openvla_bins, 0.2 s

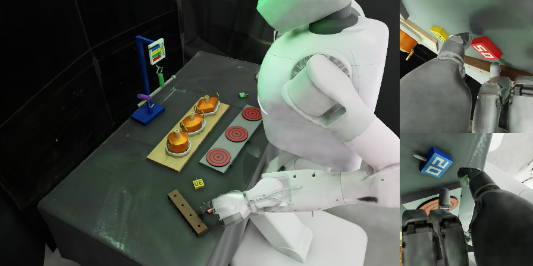R 308 -154 1379, 11 90 43, 95 -22 21, 25, tips -44 -79 198, -41 -111 196, -24 -79 95, -4 -82 90, 15 -87 80. L 36 242 999, -36 33 87, -74 47 -49, 48, tips -50 69 198, -49 129 198, -25 78 98, -4 80 93, 15 85 83. Camera 870, -2 -73 -68

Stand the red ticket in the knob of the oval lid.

128 128 128 128 128 128 76 128 128 128 128 128 128 128 128 128 128 128 128 128 128 128 128 129 129 128 128 128 129 128 128 128 128 128 128 128 128 128 128 128 128 128 128 128
